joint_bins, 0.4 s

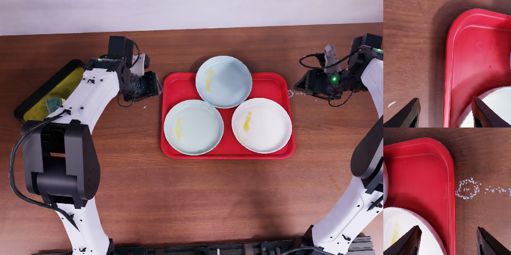R joints -20 123 97 -54 -29 -9, 455 -323 84, 31 40 -86, -7 -90 -44, 44. L joints -8 122 93 -41 20 -15, 473 128 72, 27 -39 -88, 1 -91 41, 45. Camera 67 27 789, 37 -1 -93, -4 -100 0

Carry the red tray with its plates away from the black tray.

128 129 128 127 128 127 120 127 129 129 127 128 128 119
